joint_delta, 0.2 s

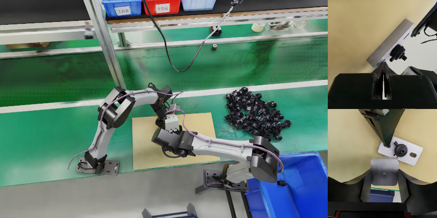R joints 75 85 57 -40 29 51, 134 -29 93, 55 19 -81, 32 -95 0, 52. L joints -38 127 85 -50 48 -14, 200 -16 33, -48 -57 -66, -19 -67 72, 0. Camera -149 -7 947, 47 3 -88, 10 -100 2

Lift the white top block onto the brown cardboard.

R568543488507527590459 L500504495510468506500
